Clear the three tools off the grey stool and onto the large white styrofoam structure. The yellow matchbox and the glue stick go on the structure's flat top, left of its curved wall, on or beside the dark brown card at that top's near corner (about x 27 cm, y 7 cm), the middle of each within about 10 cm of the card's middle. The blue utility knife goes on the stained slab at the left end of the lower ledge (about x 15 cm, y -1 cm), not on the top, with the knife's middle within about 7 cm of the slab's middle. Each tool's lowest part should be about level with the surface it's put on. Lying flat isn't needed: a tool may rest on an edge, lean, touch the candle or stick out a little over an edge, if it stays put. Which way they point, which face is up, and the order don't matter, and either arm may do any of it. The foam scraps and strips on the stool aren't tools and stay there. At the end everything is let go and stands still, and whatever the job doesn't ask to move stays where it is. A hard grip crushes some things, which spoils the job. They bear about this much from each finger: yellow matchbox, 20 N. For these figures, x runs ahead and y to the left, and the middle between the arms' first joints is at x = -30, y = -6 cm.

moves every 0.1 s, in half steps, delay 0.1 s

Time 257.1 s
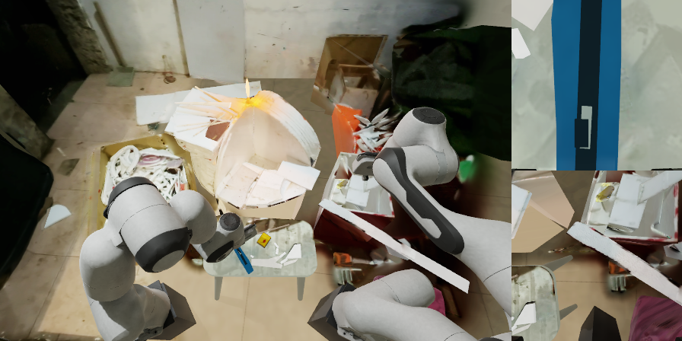C557 R599686361500600499599500490078e610632242 L480787338501600500416501446058e442637308

hold
hold
hold
hold
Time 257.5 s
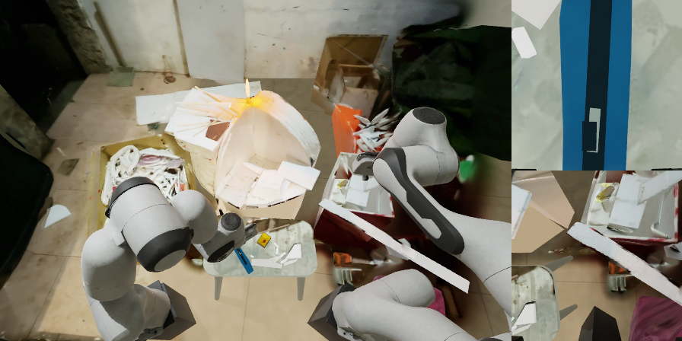C557 R599686361500600500599500490078e610632242 L480787338501600500417500445058e443638308

L499498498499502503467
L499498498499502503467
L500498500500502500481
hold
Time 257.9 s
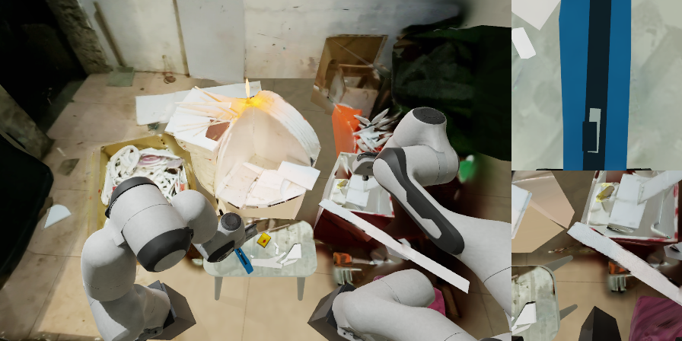C557 R599686361500600500599500490078e610632242 L480787338500600500417500445027e443638308

hold
hold
L497482499
L497462499
